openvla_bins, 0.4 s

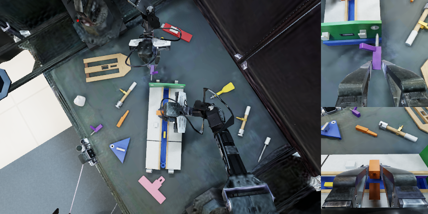R 1 23 800, -79 3 62, 5 -99 11, 18. L -32 -163 803, 4 74 68, -100 -3 9, 13. Camera 863, 0 -9 -100

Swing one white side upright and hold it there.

117 127 120 126 185 122 0 128 128 128 128 128 128 0
